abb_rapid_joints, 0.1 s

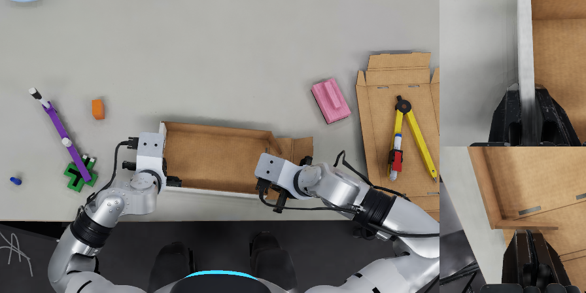R joints -59 -66 67 -24 58 53 24, 246 -99 38, 12 39 -91, 95 -32 -1, 0. L joints -21 43 -19 -21 -104 58 70, 294 139 28, 58 -4 -81, -7 -100 0, 9. Camera 60 6 938, 28 1 -96, 3 -100 0
T_ROB_R: MoveAbsJ [-59.5,-66.0,67.2,-24.1,58.3,53.0,23.5], vmax, fine, tool0;
T_ROB_R: g_MoveTo 0.0;
T_ROB_L: MoveAbsJ [-21.4,43.3,-19.1,-21.3,-103.8,58.2,70.4], vmax, fine, tool0;
T_ROB_L: g_MoveTo 8.6;

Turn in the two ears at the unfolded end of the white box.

T_ROB_R: MoveAbsJ [-59.7,-66.6,66.6,-23.9,58.0,52.2,23.4], vmax, fine, tool0;
T_ROB_L: g_MoveTo 0.0;
